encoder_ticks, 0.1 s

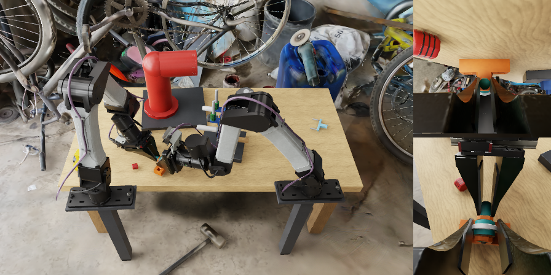R joints 75 132 48 69 11 3, 162 151 443, 43 87 -25, 89 -45 -1, 34. L joints -13 105 42 -36 27 -71, 177 178 441, -24 -41 -88, 86 -51 0, 14. Camera -578 26 1402, 66 -3 -75, -4 -100 0
2899,3555,2595,2838,2174,2083,34,1895,3242,2525,1635,2357,1245,14

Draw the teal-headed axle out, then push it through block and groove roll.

2899,3555,2597,2832,2174,2081,0,1893,3250,2526,1631,2374,1238,0
